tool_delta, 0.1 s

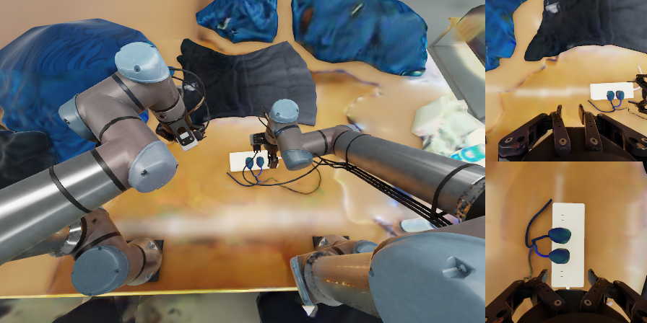R 121 709 321, 0 100 0, -9 0 100, 88. L -174 530 290, 1 100 2, 100 -1 4, 39. Camera 764, 1 92 38, 100 -1 0

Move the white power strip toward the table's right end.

R501500503500500500499 L500500500500500500500
